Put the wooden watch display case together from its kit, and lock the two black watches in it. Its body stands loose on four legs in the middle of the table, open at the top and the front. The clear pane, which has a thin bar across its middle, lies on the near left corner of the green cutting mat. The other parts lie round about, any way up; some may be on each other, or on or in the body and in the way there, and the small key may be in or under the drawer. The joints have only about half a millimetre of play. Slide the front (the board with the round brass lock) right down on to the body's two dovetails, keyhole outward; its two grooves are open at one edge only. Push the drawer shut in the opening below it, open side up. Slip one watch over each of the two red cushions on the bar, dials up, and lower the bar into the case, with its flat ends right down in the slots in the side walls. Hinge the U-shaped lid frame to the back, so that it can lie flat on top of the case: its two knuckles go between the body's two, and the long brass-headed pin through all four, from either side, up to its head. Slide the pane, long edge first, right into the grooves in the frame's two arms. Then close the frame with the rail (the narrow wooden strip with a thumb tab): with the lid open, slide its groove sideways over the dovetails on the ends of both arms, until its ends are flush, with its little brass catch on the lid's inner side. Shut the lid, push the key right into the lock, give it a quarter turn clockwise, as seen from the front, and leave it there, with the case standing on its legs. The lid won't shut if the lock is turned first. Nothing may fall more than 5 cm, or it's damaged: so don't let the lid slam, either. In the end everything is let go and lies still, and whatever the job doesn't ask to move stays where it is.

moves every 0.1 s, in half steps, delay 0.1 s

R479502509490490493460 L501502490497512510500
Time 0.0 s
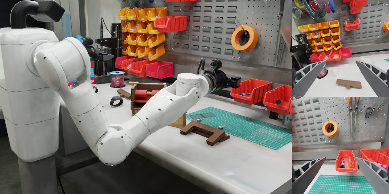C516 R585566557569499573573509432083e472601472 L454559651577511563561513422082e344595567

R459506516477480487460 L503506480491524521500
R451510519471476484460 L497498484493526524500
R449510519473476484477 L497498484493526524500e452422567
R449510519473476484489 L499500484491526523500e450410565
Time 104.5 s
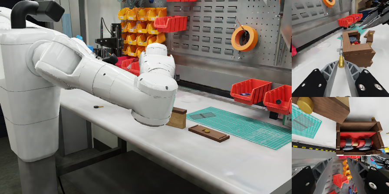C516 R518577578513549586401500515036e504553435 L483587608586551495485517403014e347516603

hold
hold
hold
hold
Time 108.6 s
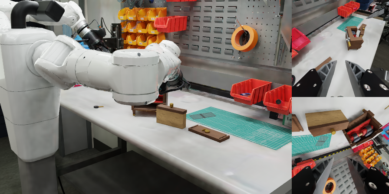C516 R533572553525549584424456548036e492532415 L458564628564574482473500404023e344505597

R535494456505528524500e475444483
R534488458505530522500e475444487
R530492460503528522500
R524494463505526524500
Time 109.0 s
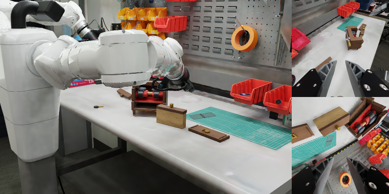C516 R539571546532550580443443559036e487524412 L457564629564574482473500404023e344506597

R526490464505528524500
R522494465504528526500
R518492469506526526500
R516492471505524524500e486474497
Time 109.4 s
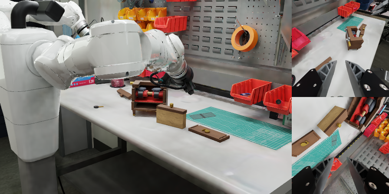C516 R543570538537554575468431565036e484520410 L457564629564574482473500404023e344506597

R514494471506526526500e486474499
R512502473504526526500
R509504475504524526500
R505504478506524528500
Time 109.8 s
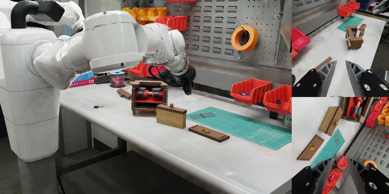C516 R545570533540559570495425566036e481517410 L457564629564574482473500404023e344506597

R505500482506524526500
R505500490503514514500
R504500494503512514500
R501506488503518522500
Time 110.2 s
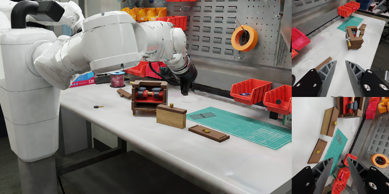C516 R546571529540564566516424563036e481517410 L457564629564574482473500404023e344506597

R502500492503514516500e502494504
R502502492503516516500e504494506
R501508488501522522500
R500508494501514518500
